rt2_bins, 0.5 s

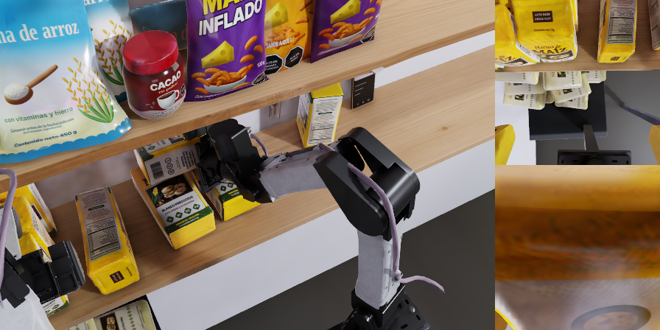R 470 -52 144, 86 30 -41, -42 -3 -91, 94. L 190 272 328, 47 -1 -88, 1 -100 2, 94. Camera -175 119 915, 56 -27 -78, -43 -90 0

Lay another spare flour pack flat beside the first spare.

0 111 128 129 127 149 128 0 128 128 128 128 128 128 1
